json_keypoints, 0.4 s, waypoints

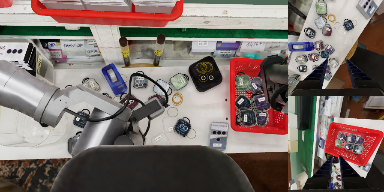R 328 -346 172, 33 -16 -93, -93 -20 -30, 23. L 202 6 122, 9 -21 -97, -85 -52 3, 61. Camera 148 -20 887, 19 0 -98, -2 -100 0
{"right": {"points": [287.9, -327.0, 283.8, 347.7, -341.3, 178.6, 307.4, -350.0, 165.7]}, "left": {"points": [191.0, 31.7, 239.2, 168.0, -14.8, 123.7, 236.7, 27.4, 121.2]}}

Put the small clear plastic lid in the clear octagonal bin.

{"right": {"points": [288.0, -326.9, 284.0, 348.1, -341.1, 178.8, 307.1, -349.9, 165.7]}, "left": {"points": [156.8, -60.2, 166.7, 131.9, -98.9, 48.7, 201.7, -57.3, 48.3]}}
